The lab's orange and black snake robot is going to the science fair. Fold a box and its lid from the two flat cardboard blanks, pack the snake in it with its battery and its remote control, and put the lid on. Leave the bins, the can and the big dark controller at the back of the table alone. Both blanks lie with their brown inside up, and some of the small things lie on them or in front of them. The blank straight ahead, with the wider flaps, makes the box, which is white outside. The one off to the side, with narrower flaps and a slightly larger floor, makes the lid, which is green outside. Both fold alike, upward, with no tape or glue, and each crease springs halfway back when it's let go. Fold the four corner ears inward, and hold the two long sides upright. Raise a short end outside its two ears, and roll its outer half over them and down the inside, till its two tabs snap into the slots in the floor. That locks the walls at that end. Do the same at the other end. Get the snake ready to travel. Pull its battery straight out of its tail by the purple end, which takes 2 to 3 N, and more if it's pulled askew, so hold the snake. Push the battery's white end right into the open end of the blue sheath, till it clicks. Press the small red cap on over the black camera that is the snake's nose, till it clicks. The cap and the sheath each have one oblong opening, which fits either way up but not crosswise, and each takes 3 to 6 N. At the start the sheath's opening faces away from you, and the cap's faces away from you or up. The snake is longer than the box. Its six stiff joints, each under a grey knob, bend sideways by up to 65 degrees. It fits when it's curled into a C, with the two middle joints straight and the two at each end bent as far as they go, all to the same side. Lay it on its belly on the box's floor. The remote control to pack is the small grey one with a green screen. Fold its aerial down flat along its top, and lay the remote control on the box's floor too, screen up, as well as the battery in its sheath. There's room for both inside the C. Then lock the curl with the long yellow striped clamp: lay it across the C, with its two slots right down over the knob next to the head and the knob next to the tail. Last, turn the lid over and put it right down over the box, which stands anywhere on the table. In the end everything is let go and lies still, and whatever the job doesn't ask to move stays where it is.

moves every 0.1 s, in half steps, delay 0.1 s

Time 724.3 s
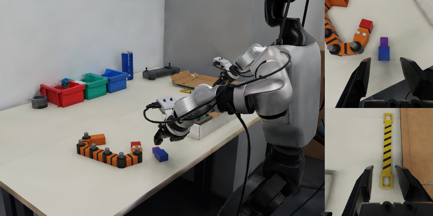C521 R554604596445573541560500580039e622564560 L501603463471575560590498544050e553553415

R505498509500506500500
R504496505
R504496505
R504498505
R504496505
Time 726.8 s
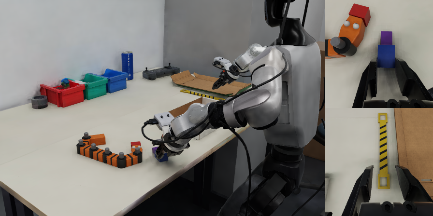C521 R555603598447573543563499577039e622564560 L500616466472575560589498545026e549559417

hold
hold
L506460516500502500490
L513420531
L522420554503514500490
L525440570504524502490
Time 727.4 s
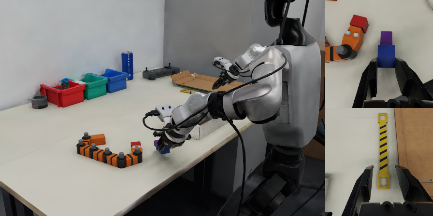C521 R555603598447573543563500577039e622564560 L501609469473576559590499543026e548556417

L520468551503520500490
L524480553502524499490
L527486561502528499490
L527490553502526499490
L534498550499526496490
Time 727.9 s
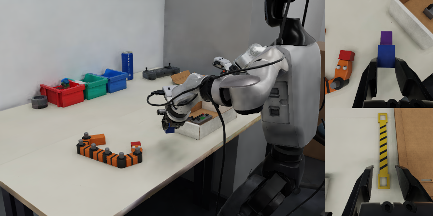C521 R555603598447573543563500577039e622564560 L506601483484575565597500523026e542552420

L536496559500532497490
L532496551500526497490
L539502546500526494490
L547504552498530494490
L536502543497526497490
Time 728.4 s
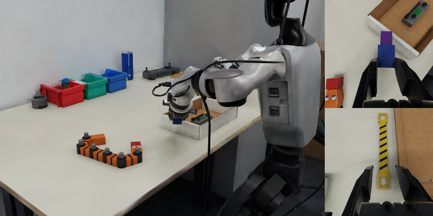C521 R555603598447573543563500577039e622564560 L512598495499574568600501501026e534550425

L546514537495528494490
L552516540495530494490
L539508538496526498490
L543516532493528498490
L549514540494532500490
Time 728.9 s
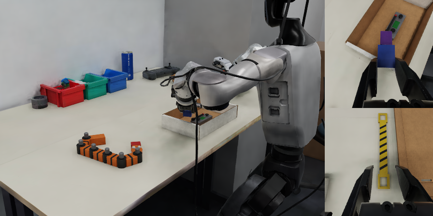C521 R555603598447573543563500577039e622564560 L522598506515574566598499478026e527555433

L542508538497528500490
L544512534496528501490
L549510540496530501490
L542506538498526501490
L540510535497526503490
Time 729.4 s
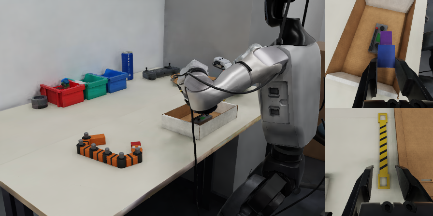C521 R555603598447573543563500577039e622564560 L534599516532574559589498454026e522562444

L546510542498530501490
L538504539500526503490
L525522526497520503490
L521536522498516501490
L515524521501512502490
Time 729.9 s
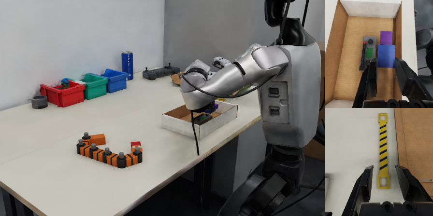C521 R555603598447573543563500577039e622564560 L542603522543575551579496439026e520565453

L505526512503506503490
L499528508
L499530508
L499526508
L501516507
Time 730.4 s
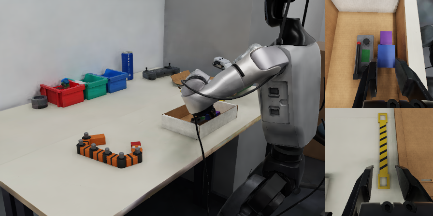C521 R555603598447573543563500577039e622564560 L543610523543575550578496438026e521568455

L502512506
L501512504
L502512506
L501512507
L501512507
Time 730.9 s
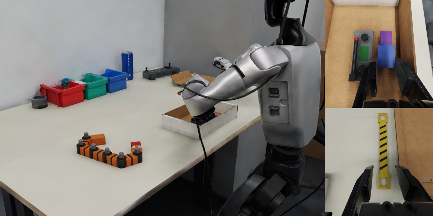C521 R555603598447573543563500577039e622564560 L543614523543575550578497438026e521569455

L502508506
L502502506
L502498506
L502498506
L502498506
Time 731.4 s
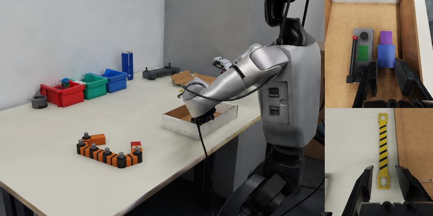C521 R555603598447573543563500577039e622564560 L542615523543575550578497437026e522570455

L502498506
L501498504
hold
L501498502501502502514
L500500500501500502512
L500498503501500502509
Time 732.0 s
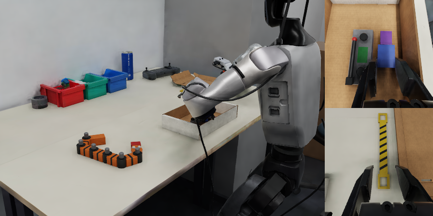C521 R555603598447573543563500577039e622564560 L543615524543575551578498437032e522570455

L501498502
hold
hold
L497456497
L494412492
L483404483500490497500
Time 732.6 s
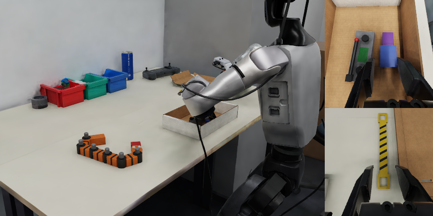C521 R555603598447573543563500577039e622564560 L542611524542575551578500437037e521569454

L474422475499482496500
L455456465499470496500
L441476461500462497500
L460490474500472497500
L457488476503472497500
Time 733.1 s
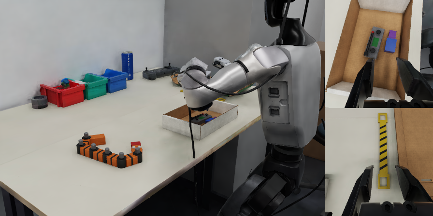C521 R555603598447573543563500577039e622564560 L533599517533576557587499452037e520561446

L445490468502464499500
L454492473502472499500
L455488478504472499500
L443488469504466499500
L451492473502470499500
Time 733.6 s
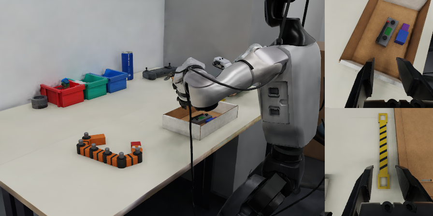C521 R555603598447573543563500577039e622564560 L524598511520575563596498471037e523558439

L449488477503470500500
L440490469503464500500
L451494470502470499500
L447490471503470500500
L439490465500464500500
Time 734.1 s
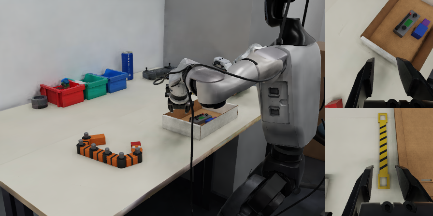C521 R555603598447573543563500577039e622564560 L514597504506575566600498493037e527554433

L449496467500470500500
L446494467502470499500e511498488
L438496458500464500500e513498487
L446496464500470500500
L447496461497468500500
